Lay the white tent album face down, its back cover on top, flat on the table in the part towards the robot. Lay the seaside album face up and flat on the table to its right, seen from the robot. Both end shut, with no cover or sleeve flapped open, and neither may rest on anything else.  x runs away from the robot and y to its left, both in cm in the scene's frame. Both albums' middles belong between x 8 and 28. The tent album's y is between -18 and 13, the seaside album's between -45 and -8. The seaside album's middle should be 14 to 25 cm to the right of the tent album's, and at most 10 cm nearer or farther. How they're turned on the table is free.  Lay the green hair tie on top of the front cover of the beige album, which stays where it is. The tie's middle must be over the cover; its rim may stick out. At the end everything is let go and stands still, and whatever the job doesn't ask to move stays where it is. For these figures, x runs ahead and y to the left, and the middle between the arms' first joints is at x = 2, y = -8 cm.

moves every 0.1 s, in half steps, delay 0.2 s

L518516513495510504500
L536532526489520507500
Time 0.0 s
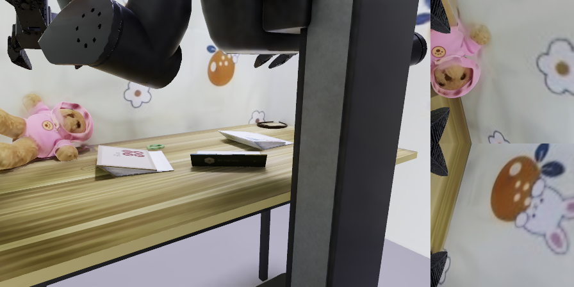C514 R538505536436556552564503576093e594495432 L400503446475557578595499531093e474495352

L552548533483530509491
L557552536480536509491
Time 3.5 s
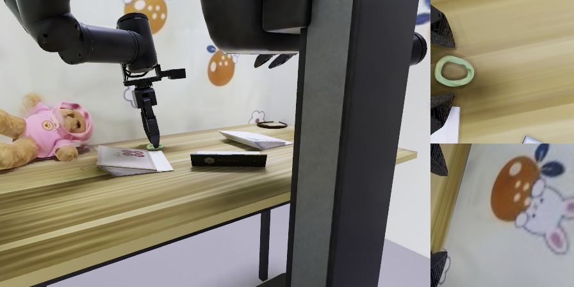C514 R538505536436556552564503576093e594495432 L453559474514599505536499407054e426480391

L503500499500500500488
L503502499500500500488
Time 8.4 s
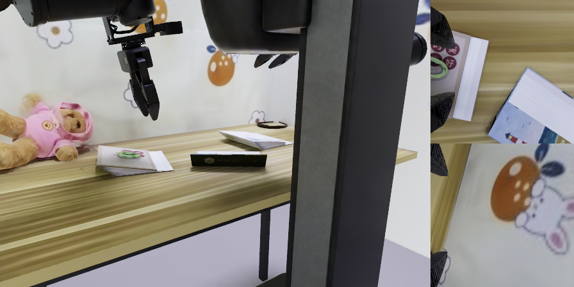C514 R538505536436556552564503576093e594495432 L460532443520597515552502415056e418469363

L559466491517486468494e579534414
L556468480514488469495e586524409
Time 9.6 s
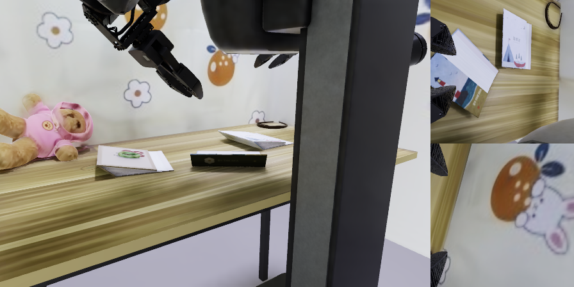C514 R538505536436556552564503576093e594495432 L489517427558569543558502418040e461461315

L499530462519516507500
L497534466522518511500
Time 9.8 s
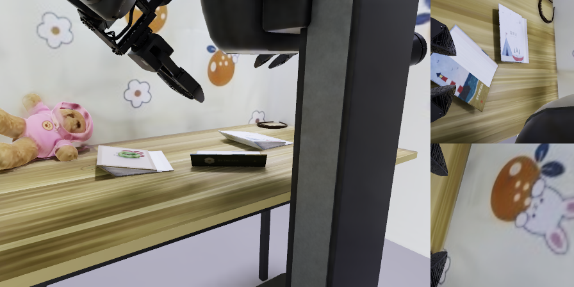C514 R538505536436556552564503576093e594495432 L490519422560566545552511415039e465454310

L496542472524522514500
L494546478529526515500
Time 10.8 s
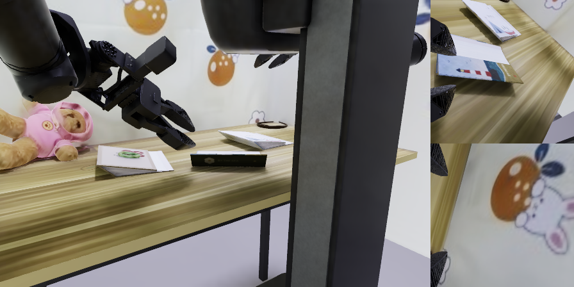C514 R538505536436556552564503576093e594495432 L487540417563559551503563422039e455461317

L497512505509506505500
hold
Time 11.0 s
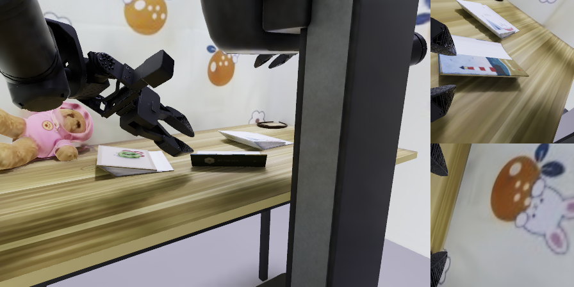C514 R538505536436556552564503576093e594495432 L486543418563559551497567426039e454464319

hold
hold
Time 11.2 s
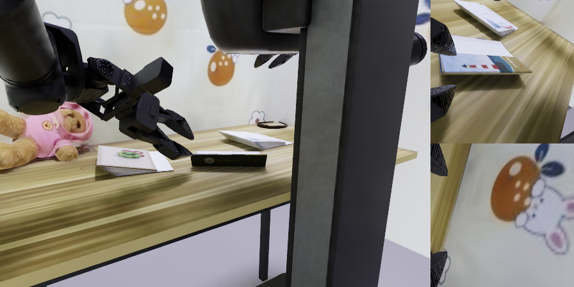C514 R538505536436556552564503576093e594495432 L486544418563559551496568427039e454465319

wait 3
L512512512
L525526524
L535534535499498502500
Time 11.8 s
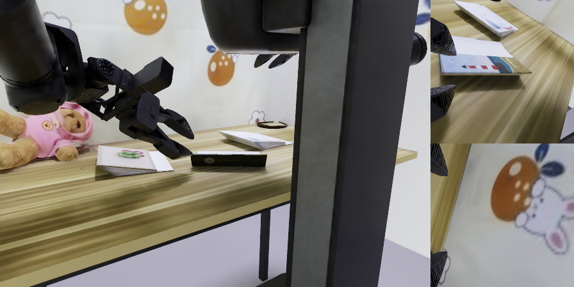C514 R538505536436556552564503576093e594495432 L486544419563559551496568427039e455466320

L539536540
L539528540
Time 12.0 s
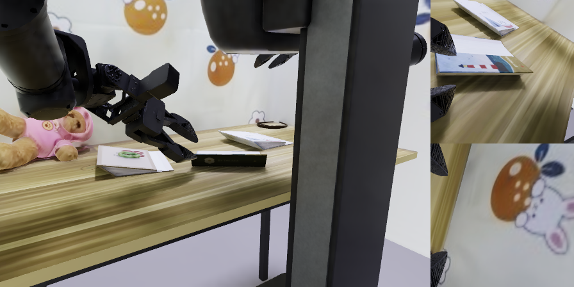C514 R538505536436556552564503576093e594495432 L489547421562559551496568427039e456468321

L534522537
L527516530
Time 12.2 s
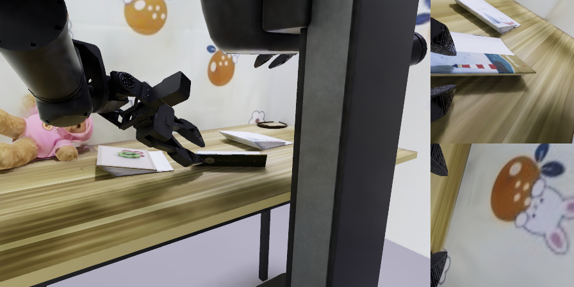C514 R538505536436556552564503576093e594495432 L494551426562559552496568427039e459473324

L521512524
L511508513
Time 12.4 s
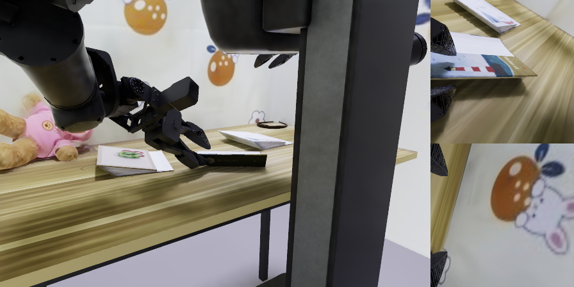C514 R538505536436556552564503576093e594495432 L496553429562559552496568427039e461475326

L504504505
L500504500500500500462
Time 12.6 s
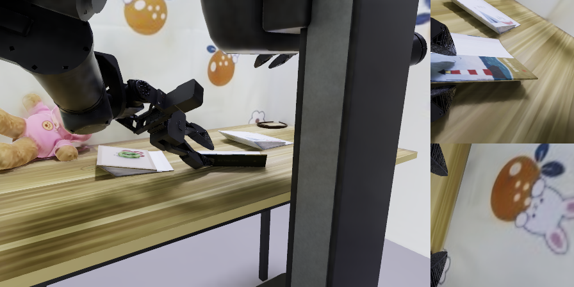C514 R538505536436556552564503576093e594495432 L497553430562559552496568427039e461476327

L500502500500500500462
L501500503500500500472
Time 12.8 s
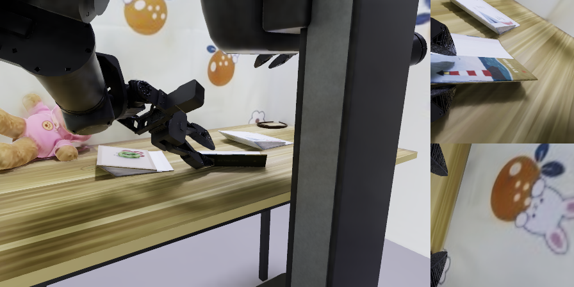C514 R538505536436556552564503576093e594495432 L498554430562559552496568427029e462477327

L500504500499500502479
L500504500499500502479
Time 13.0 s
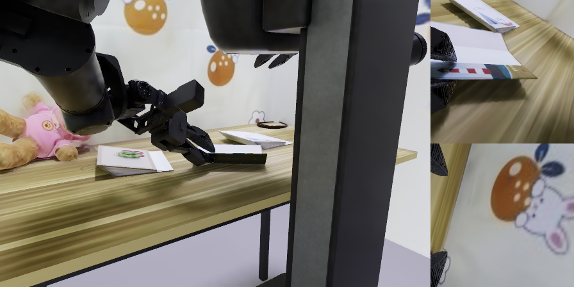C514 R538505536436556552564503576093e594495432 L498553431562559552496569427022e462477327

L499504497497500501479
L499490497
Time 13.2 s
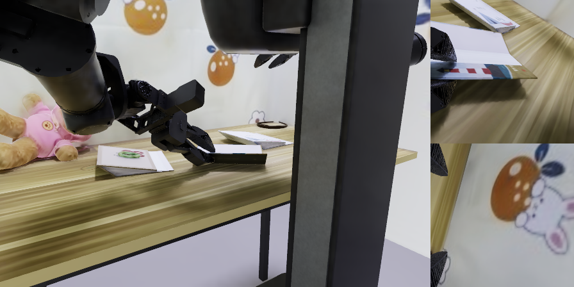C514 R538505536436556552564503576093e594495432 L498553431562559552496569427022e462477327

L499474497
L500458500
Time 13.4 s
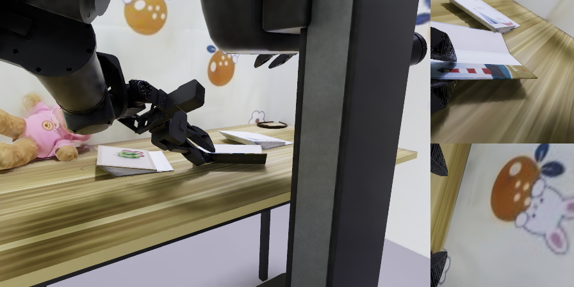C514 R538505536436556552564503576093e594495432 L498553431562560551496568427022e462476326

L499448502
L501452503
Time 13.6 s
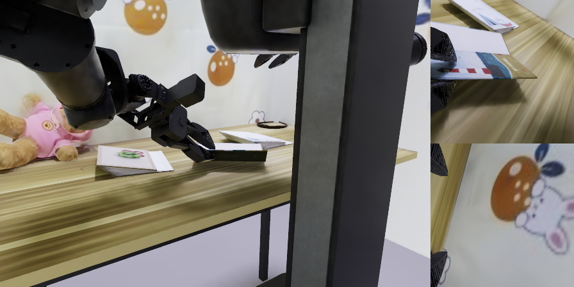C514 R538505536436556552564503576093e594495432 L498549430562560551496567426022e462475325

L499458502
L500476500
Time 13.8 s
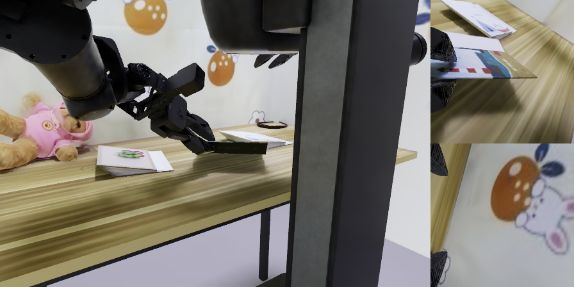C514 R538505536436556552564503576093e594495432 L498544430562560551496567426022e462473324

L499490502
hold
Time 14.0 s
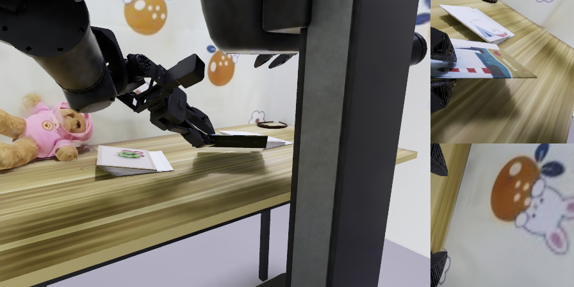C514 R538505536436556552564503576093e594495432 L498542430562560551496568426022e462472323

hold
hold
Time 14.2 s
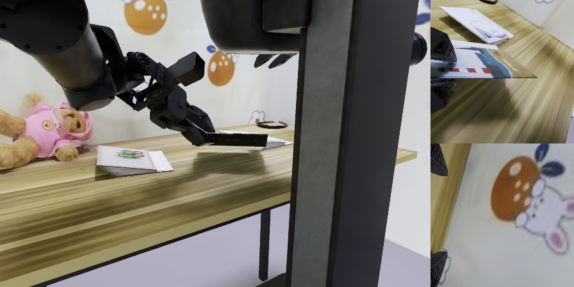C514 R538505536436556552564503576093e594495432 L498542430562560551496567426022e461472322

hold
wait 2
L505490515505506499490
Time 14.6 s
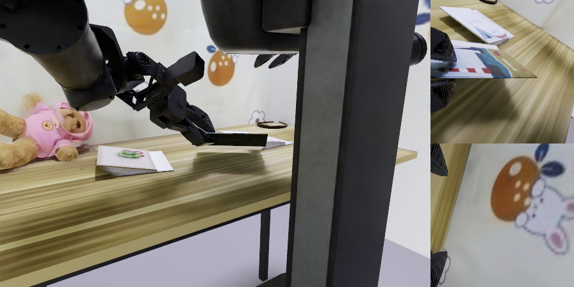C514 R538505536436556552564503576093e594495432 L498542430562560551496568426022e461472323

L510484529511512497490
L522482541514522497490
L531482546514528497490
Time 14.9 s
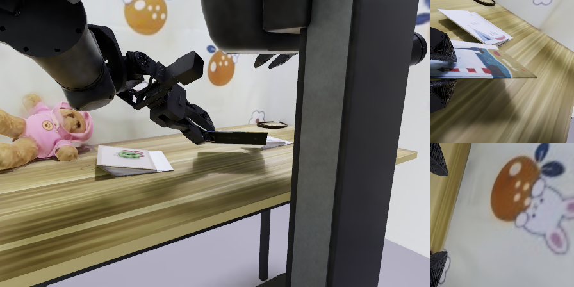C514 R538505536436556552564503576093e594495432 L498540433564557551494570429022e459475326

L544484552511534497490
L557488553508540495490
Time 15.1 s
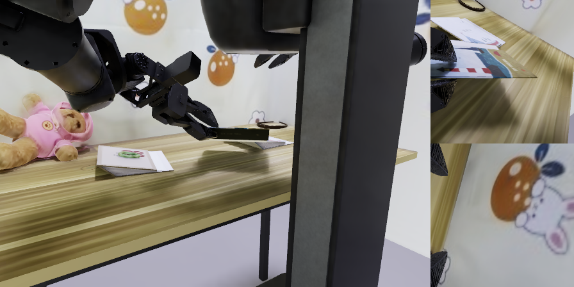C514 R538505536436556552564503576093e594495432 L501538438570554547488574433022e455479332

L574494548505544496490
L585502546504546498490
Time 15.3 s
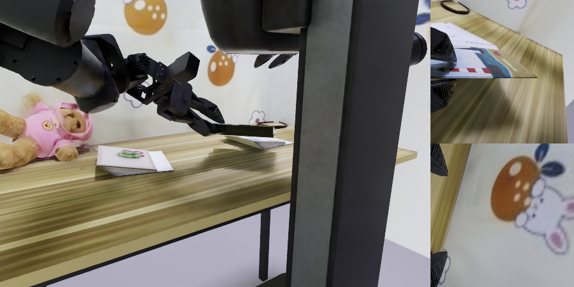C514 R538505536436556552564503576093e594495432 L506537442576552538480575437022e451484342

L595508540503544499490
L600510539501540498490
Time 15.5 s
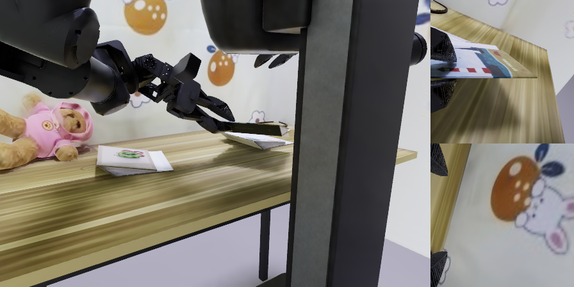C514 R538505536436556552564503576093e594495432 L512537446580552529473575440022e449489351

L606510533498534499490
L609512532499530502490
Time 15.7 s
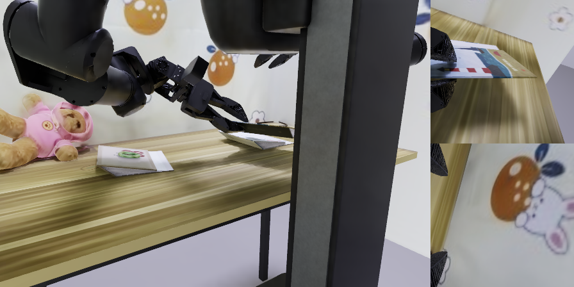C514 R538505536436556552564503576093e594495432 L521538449584552517464576445021e449493364

L609510532494522506490
L608508534492514509490e544506587
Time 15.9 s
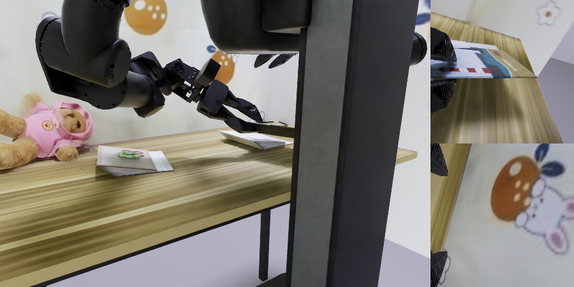C514 R538505536436556552564503576093e594495432 L531540453585552507458575449021e453496376

L601502534488506512490e541502568
L589502530486502515490
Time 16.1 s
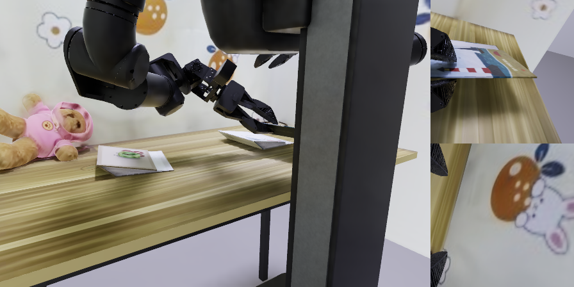C514 R538505536436556552564503576093e594495432 L544541457583556499452572450021e459497387

L576498524487498513490
L566494523487494513490
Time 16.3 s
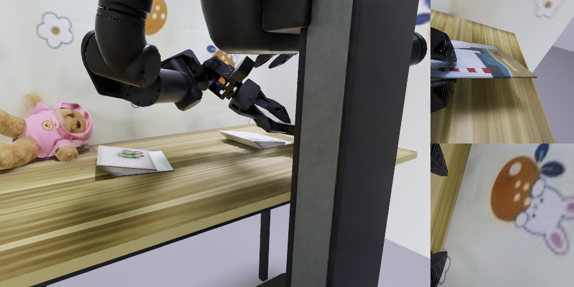C514 R538505536436556552564503576093e594495432 L551542460580559497448567447021e462497391

L538496511493496508490e509496524
L521492501e489496514
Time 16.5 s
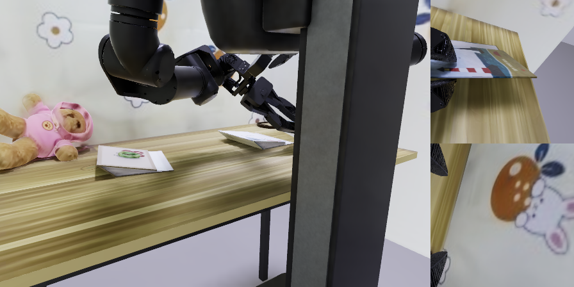C514 R538505536436556552564503576093e594495432 L557542463577564495445561443021e467497395

L499502497
hold
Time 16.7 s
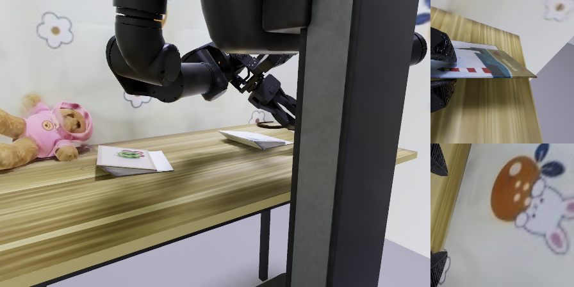C514 R538505536436556552564503576093e594495432 L561541464576564495446560441021e468497397

hold
hold
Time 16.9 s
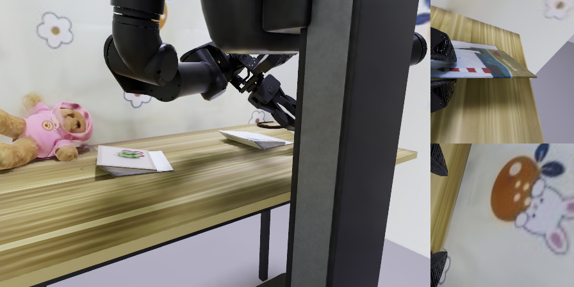C514 R538505536436556552564503576093e594495432 L561541464576565495445560441021e467497397

L501516498
L500530500
L500540500
L501540498e477490523
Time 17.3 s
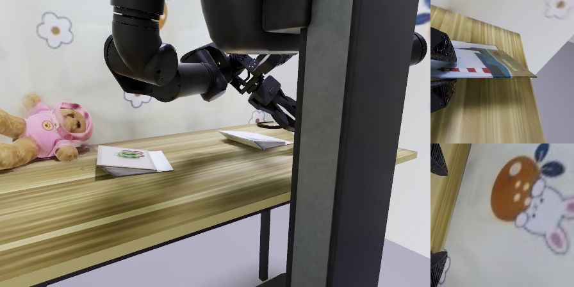C514 R538505536436556552564503576093e594495432 L561544464576565495445560441021e467497398

L501534498e472490523
L493530496
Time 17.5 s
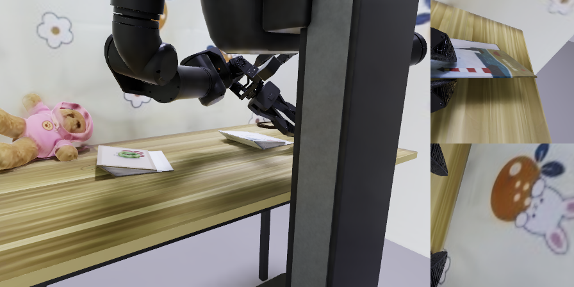C514 R538505536436556552564503576093e594495432 L561546464577564495446560441021e466496399

L498520499499502502514
L500514500499500502508
